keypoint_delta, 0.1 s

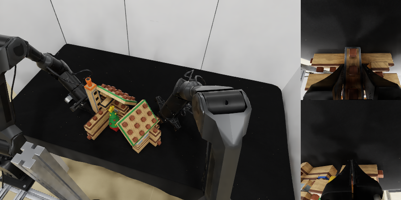R 41 688 452, -34 94 6, 53 24 -81, 0. L -224 687 509, 60 70 -39, 54 0 84, 31. Camera 736, 0 77 63, 100 0 0

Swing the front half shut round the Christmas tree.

R487505474500500496500499496 L500500500483500474517500526
